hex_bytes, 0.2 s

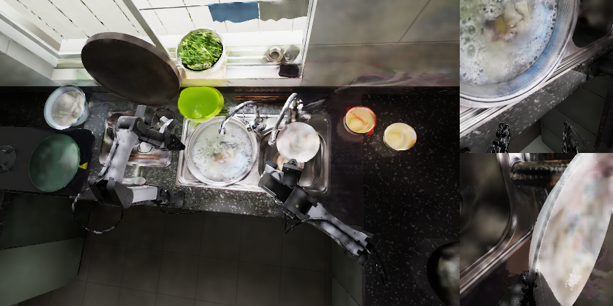R 74 959 172, 21 59 78, 17 -81 56, 5. L -377 973 249, 66 73 -18, 72 -69 -13, 38. Camera 1155, -17 96 22, 99 17 0

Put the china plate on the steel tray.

9F970578E825A546A7FEE7DA98A9D772A6B197699C
